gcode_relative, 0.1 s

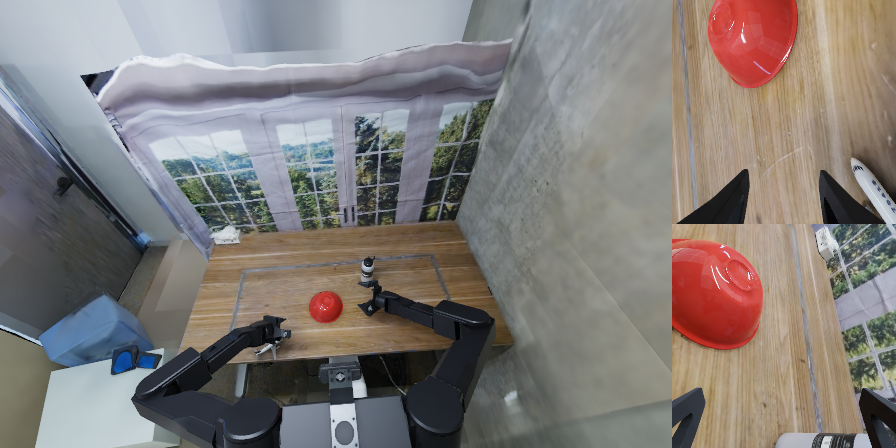R 508 -120 126, 53 76 -37, 64 -7 77, 99. L 409 223 109, 48 -47 -74, -79 13 -60, 44. Camera -65 0 1227, 68 -3 -74, -8 -100 -3

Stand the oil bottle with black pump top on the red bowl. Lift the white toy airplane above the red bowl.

T1 G91 G1 X4.0 Y-5.5 Z0.5 A2.4 B1.6 C-1.5 S99.8
T2 G91 G1 X-3.2 Y5.2 Z-0.4 A-1.5 B1.2 C1.9 S44.5
